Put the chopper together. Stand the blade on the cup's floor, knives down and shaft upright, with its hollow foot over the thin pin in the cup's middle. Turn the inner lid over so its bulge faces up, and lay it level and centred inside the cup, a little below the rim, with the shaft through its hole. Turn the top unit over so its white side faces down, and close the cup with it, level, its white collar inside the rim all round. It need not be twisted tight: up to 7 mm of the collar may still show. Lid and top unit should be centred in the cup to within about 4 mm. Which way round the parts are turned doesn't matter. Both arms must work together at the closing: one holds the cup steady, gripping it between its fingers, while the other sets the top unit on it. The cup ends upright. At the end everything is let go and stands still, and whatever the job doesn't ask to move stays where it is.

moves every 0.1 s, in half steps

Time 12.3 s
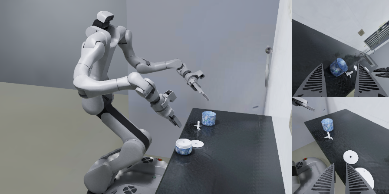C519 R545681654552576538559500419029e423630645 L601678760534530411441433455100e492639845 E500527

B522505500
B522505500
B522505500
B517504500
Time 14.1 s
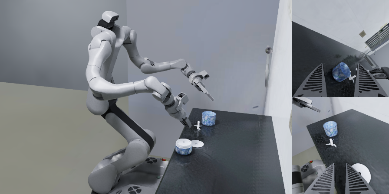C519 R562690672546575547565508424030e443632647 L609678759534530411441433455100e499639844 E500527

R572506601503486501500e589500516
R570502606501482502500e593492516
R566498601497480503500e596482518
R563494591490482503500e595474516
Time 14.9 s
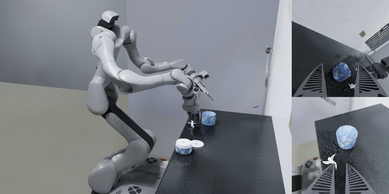C519 R578697705527584546582506442030e474625653 L609678759534530411441433455100e499639844 E500527

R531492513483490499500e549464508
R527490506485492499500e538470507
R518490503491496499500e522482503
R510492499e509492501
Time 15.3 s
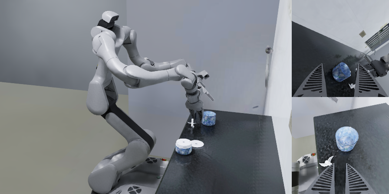C519 R581696706525588541584501446030e480620654 L609678759534530411441433455100e499639844 E500527

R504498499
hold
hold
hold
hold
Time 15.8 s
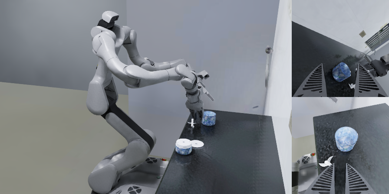C519 R582696706525588540584501446030e480620654 L609678759534530411441433455100e499639844 E500527

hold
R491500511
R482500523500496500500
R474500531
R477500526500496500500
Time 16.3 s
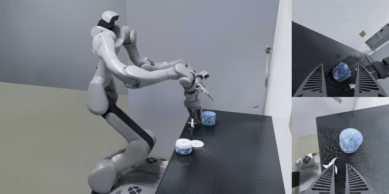C519 R579696710525588540585500448030e480621654 L609678759534530411441433455100e499639844 E500527

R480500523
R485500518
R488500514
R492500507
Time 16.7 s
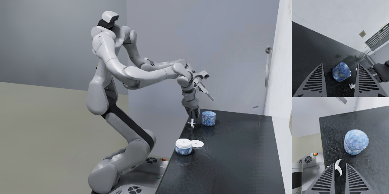C519 R576696714525588540586500449030e479622654 L609678759534530411441433455100e499639844 E500527

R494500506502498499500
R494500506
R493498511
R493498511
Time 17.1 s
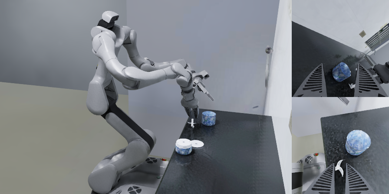C519 R575696715525588541586499449030e478622654 L609678759534530411441433455100e499639844 E500527

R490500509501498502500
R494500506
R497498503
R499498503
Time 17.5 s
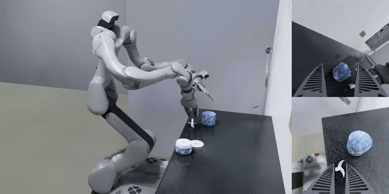C519 R574696716524588541587500450030e478622654 L609678759534530411441433455100e499639844 E500527

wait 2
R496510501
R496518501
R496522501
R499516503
